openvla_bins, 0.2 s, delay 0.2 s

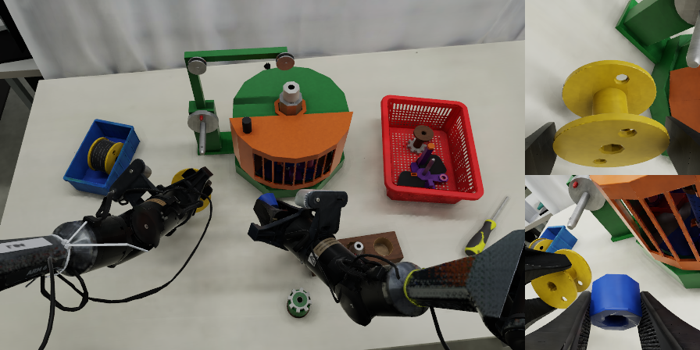R 12 55 663, -56 -43 71, 76 7 64, 30. L -132 37 713, 19 -18 96, 68 -68 -26, 72. Camera 716, -2 -51 -86

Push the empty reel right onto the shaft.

128 128 128 128 128 128 48 136 124 128 152 121 148 158
